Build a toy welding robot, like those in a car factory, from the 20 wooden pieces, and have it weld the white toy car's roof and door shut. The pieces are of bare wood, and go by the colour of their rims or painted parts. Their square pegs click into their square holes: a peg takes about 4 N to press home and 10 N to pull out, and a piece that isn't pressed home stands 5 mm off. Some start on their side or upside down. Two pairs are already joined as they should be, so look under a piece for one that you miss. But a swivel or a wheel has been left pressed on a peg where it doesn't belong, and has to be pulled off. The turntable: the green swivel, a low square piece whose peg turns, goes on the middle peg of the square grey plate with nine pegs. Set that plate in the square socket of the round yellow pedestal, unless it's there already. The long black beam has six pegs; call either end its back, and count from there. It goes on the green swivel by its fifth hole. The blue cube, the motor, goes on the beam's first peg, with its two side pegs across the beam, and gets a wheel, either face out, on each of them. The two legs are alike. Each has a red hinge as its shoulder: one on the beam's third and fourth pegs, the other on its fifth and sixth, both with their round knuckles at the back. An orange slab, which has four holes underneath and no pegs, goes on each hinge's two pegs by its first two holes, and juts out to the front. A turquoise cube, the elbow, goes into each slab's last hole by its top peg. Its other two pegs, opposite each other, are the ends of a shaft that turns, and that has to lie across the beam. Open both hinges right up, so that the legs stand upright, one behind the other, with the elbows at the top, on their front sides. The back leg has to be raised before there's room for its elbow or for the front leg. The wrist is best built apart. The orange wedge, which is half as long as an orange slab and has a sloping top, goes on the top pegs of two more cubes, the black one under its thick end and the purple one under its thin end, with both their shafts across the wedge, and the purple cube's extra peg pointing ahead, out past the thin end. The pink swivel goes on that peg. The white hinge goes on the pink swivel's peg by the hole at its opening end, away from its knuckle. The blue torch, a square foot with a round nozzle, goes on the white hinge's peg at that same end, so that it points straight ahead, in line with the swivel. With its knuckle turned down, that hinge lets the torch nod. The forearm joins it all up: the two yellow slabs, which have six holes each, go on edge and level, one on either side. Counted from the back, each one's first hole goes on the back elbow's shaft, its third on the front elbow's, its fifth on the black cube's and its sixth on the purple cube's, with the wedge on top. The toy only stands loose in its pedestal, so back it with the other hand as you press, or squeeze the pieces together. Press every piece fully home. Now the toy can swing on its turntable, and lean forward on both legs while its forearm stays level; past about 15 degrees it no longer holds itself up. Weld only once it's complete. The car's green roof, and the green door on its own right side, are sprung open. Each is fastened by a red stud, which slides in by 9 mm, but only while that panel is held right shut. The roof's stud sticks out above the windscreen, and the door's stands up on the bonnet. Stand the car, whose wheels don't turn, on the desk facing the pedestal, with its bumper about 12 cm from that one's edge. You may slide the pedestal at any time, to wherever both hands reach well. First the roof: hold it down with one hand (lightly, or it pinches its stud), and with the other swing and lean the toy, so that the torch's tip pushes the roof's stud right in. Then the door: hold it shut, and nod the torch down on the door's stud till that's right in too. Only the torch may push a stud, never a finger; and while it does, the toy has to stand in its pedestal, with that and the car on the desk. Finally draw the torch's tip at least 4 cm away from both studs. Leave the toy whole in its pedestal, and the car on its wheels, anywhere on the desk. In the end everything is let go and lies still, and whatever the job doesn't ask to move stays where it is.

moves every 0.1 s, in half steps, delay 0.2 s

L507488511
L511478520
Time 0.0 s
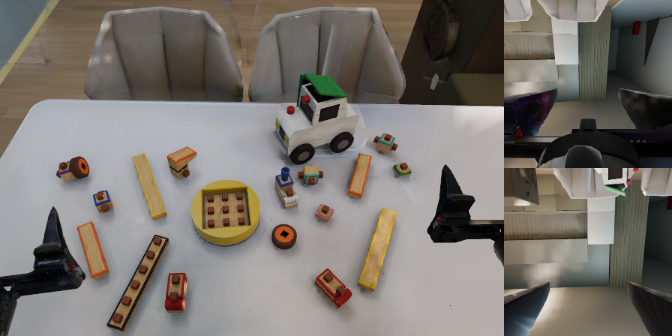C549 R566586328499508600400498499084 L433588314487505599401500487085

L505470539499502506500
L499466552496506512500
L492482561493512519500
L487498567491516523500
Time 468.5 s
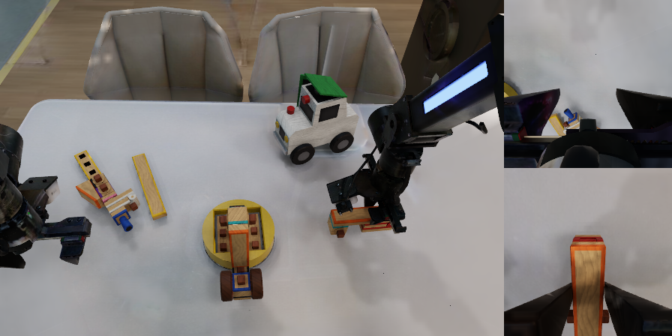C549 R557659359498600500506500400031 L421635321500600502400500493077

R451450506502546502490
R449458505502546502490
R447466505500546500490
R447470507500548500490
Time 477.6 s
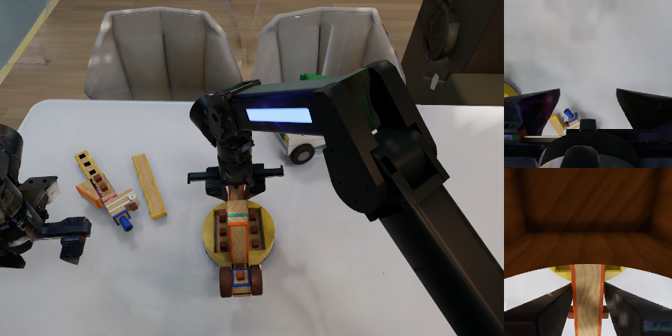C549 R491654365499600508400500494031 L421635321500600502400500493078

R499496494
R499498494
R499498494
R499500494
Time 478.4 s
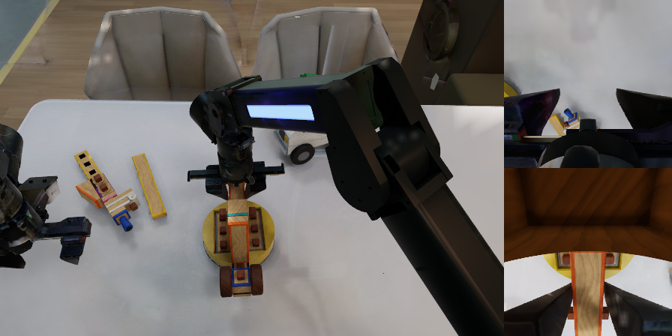C549 R491652364499600507400500494031 L421635321500600502400500493078

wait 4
R498506500
R498510500
R500516500
R498520502
R502524498
R507526495498500498490
R509526493497500496490
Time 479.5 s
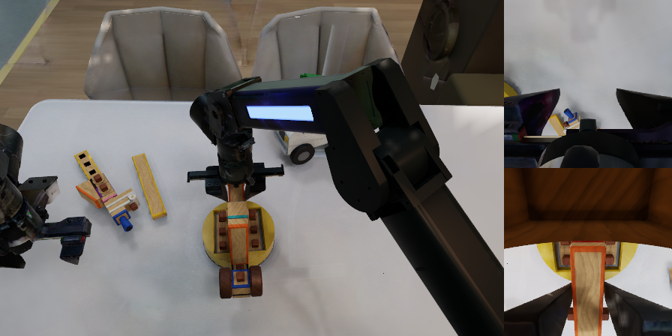C549 R491653364499600507400499494031 L421635321500600502400500493078

R511526491495500493490
R511524491497500494490
R513526490495500493490
R516530488495500493490
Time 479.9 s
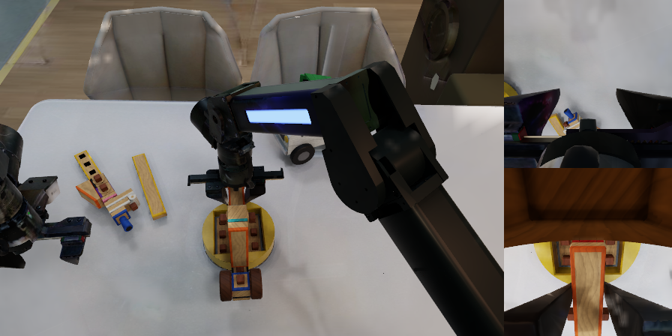C549 R491655364499600506400499494031 L421635321500600502400500493078

R516532486495500493490
R516532486491500493490
R516532488487500492490
R516532486487500492490
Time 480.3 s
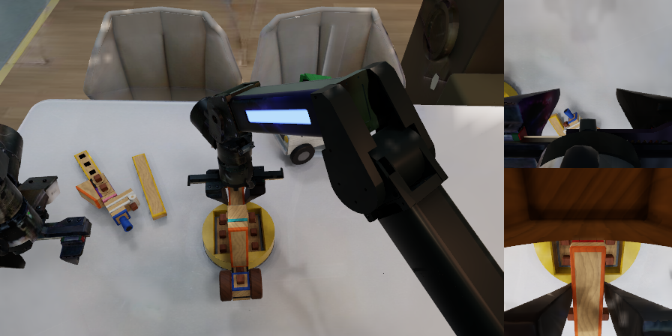C549 R491655364499600506400499494031 L421635321500600502400500493078

R516530486491500495490
R516530484501498494490
R517530482509498495490
R516530486507498495490
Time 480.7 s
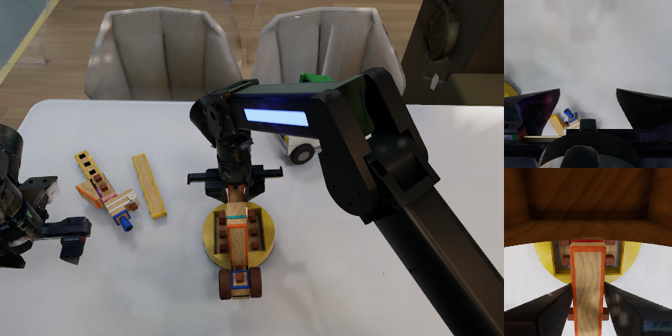C549 R491655364499600504400500495031 L421635321500600502400500493078

R516532488501500492490
R516532488497500492490
R516532488497500492490
R516532488497500492490
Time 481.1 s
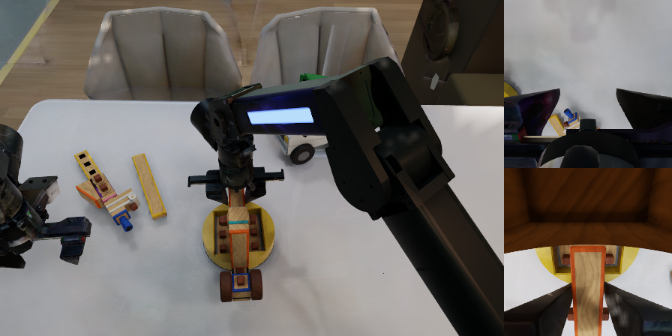C549 R491655363498600509400499494031 L421635321500600502400500493078

R516532488497500492490
R516530488497500492490
R515530490497500492490
R515530490497500492490
R516530488497500492490
R516530488497500492490
R515530490497500492490
R515530490497500492490
R516530488497500492490
R516530488497500492490
R515530490497500492490
R511524491497500494490 L512504500
R509518493 L526508499500496498500
R506510497497500496490 L539512497499486490500
R502504498498500498490 L543514496499476480500
R500498500 L551516495498470473500
R498494502498500500490 L558516492496468471500
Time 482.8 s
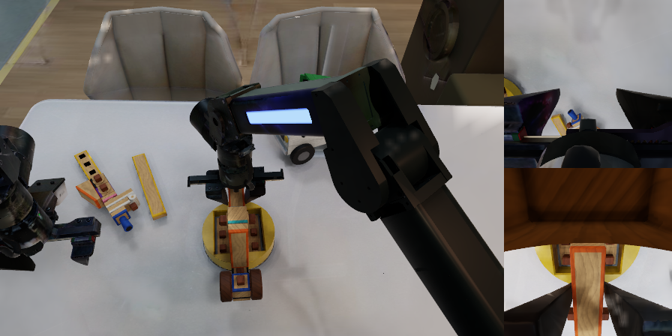C549 R491655364499600508400499494031 L426636321504600502401504488078

R498494500498500500521 L560514490496466471500
R498494500500500502521 L558512490496466473500
R499496504502500500517 L556512489498466473500
R501494522510502499500 L556510489498466471500
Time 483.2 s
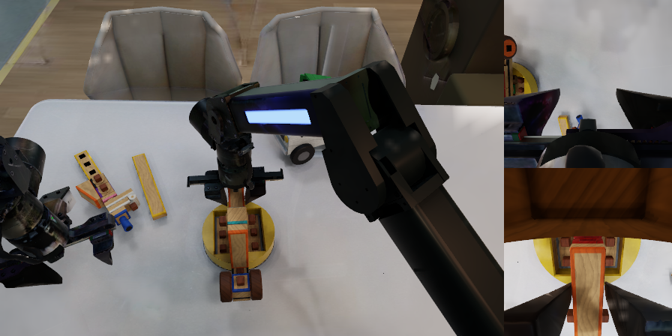C549 R491655362499600504400499494041 L436639319520598502407520469078

R502492529512502500500 L556508489498466471500
R500492530512502500500 L558506490498466471500
R501476524510502499500 L558506490498466471500
R502462514506502501500 L556506491498466471500
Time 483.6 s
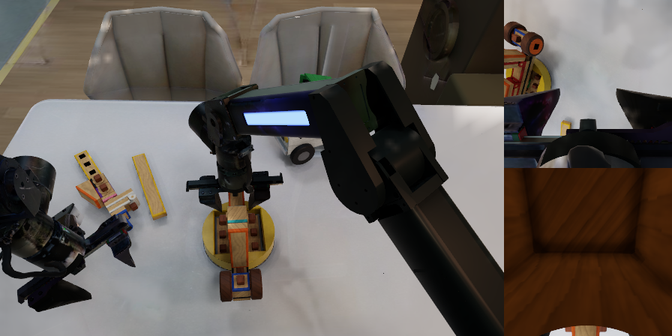C549 R490655360499600503400499493050 L446641317536593505421534449078

R502458514508500501500 L553508493498466471500
R504462519512500500500 L553508495498466473500
R504478529514500500511 L553508499498466473500
R501488536516500500511 L552510503500466472500
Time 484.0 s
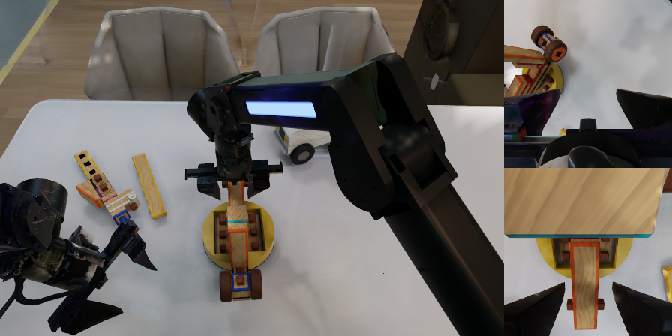C549 R490649363498600508400498494050 L456642314550586512440544433078

R501498540516500500519 L554514507500466472500
R500500542518500498514 L555516509498466471500
R500510544518500498516 L552516515500466472500
R500520542518500498510 L548516519500466472500
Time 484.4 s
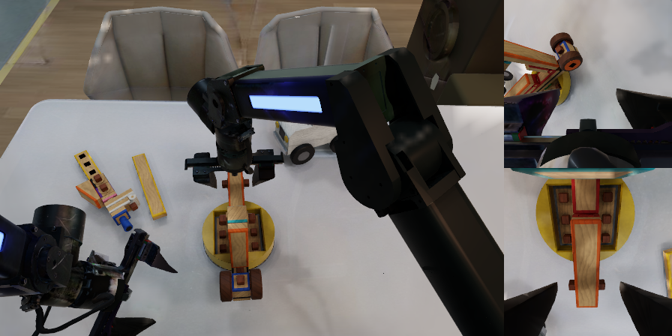C549 R490646369497599517400498495070 L466645313560577522464551422078

R501526538516500498505 L543516524500464472500
R502528533516500500500 L539514525502466472500
R503522521510500499500 L525506522502478482500
R502524514506500499500 L521502521504484488500
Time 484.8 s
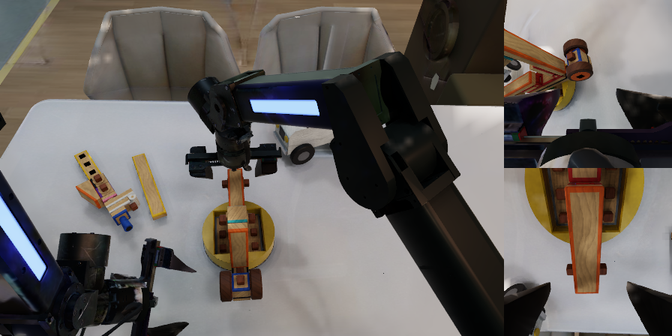C549 R490648376497596527400499495082 L475650315566567533490552415078

R502526512 L518510515501486490500
R502528512 L517512512501488492500
R502520512 L510506513501490494500
R501510510 L509504511
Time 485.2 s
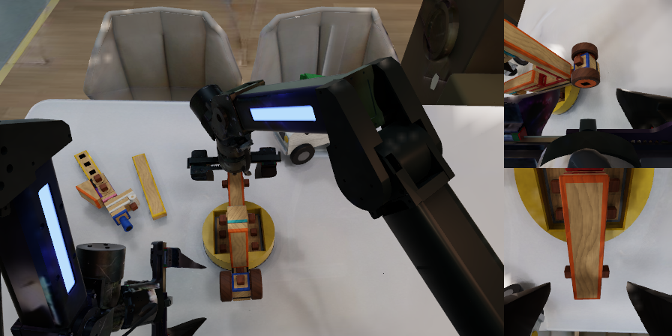C549 R490652377497596529400499495082 L479652318568561540503553415078

R501506506 L509506507
R501506504 L509508505
R501506504 L509510505
R501506504 L509510507
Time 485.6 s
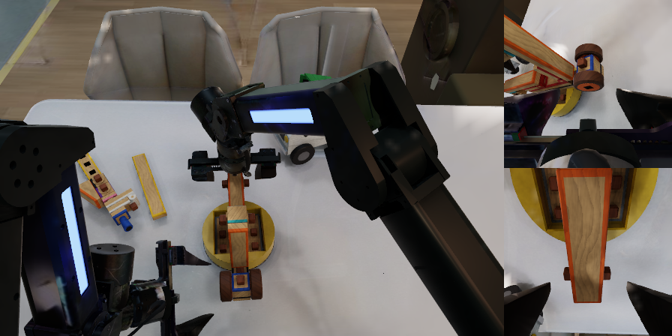C549 R490654378497596529400498495082 L482653320568560542506553415078

R502506502 L505506505
hold
hold
hold
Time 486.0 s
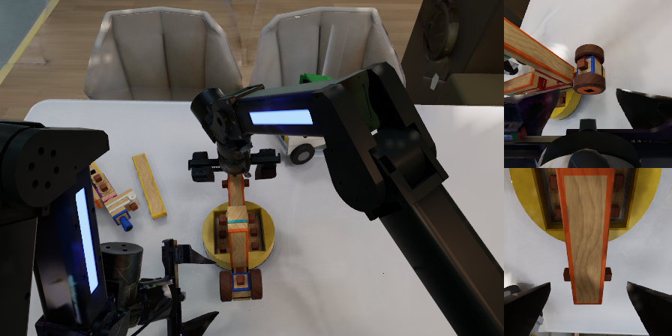C549 R490654379497595530400499495082 L483655321568560542507553415078

hold
hold
L498502498
hold
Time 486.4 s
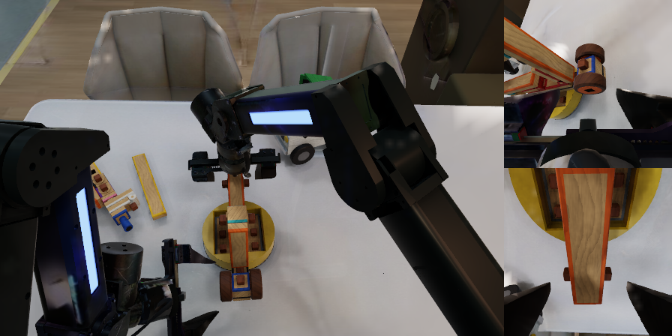C549 R490654379498595530400499495082 L483655322568560543507553415078

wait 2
R502510500498500500500 L508506503498502500500
R500518502494500499500 L515510506496502499500
R500514502 L513508506
R498510500 L509508505
R496508501 L509510505
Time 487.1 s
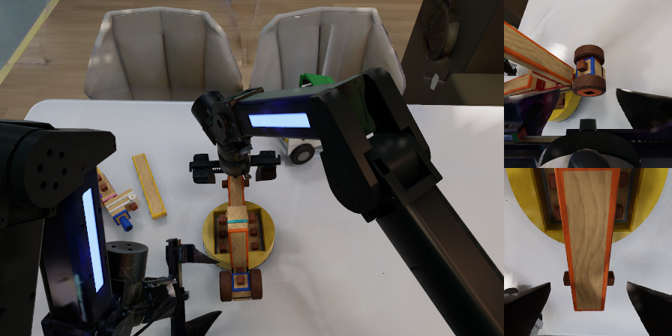C549 R490657379499596529400500495082 L485656322568560542506552415078

R496510501 L511512506
R496512501 L511510508
R496510503 L511508510
R493510505 L511506510
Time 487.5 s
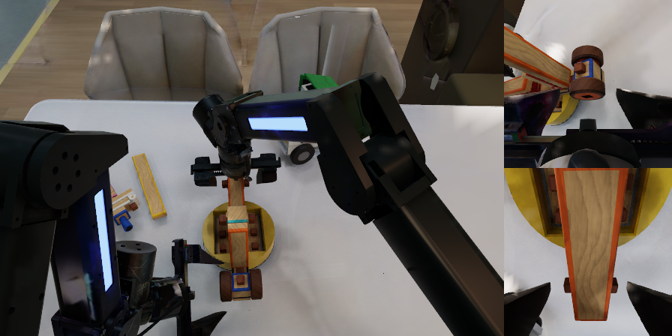C549 R491659379499596528400501495082 L487658323568561541506551414078

R495504505498500502460 L507504505498500500460
R496500501498500502460 L502502502498500500460
R496496497498500502460 L500502500498500500460
R498498498498500502460 L500500502500500500460
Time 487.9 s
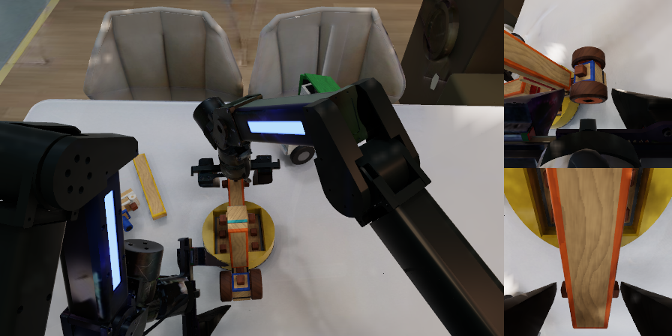C549 R490661380499596528400500495063 L488659324568561541506551414058

R498498498498498502460 L500500502500500500460
R496498497498498502460 L500500502500500500460
R498498498
hold
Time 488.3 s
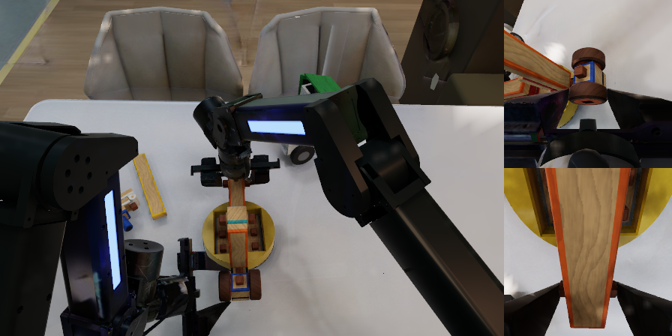C549 R490661380499596528400500495057 L488659324568561541506551414051

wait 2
R498488498
R498478500 L502500500
R497452494500498500490 L504500501500496500490
R497430490500496500490 L504500501
R495422475500494500490 L506498501500494500490
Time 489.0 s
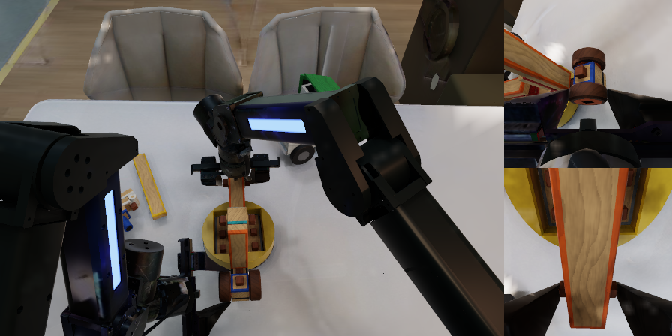C549 R490660380498596527400500495057 L488659324568561540505551414051

R495426465500494500490 L504498499500494500490
R495454475 L502500498
R497460465498496500490 L502500500500496498490
R500454456500494500490 L504500501500494498490
